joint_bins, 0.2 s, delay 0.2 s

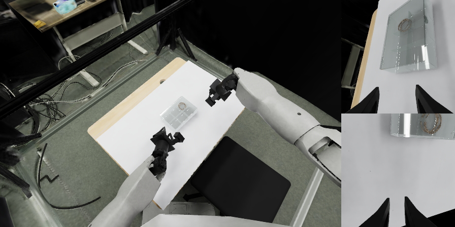R joints -39 -31 54 69 46 22 57, 678 -145 125, 22 26 -94, 59 73 34, 18. L joints -14 21 -30 -100 -29 25 -7, 475 90 98, 88 -14 -45, -44 -59 -67, 44. Torso joints -170. Base. Camera 154 60 865, 48 1 -87, 3 -100 0

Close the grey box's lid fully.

128 128 128 128 128 128 128 56 125 130 129 125 128 128 128 125 128 128 128 128
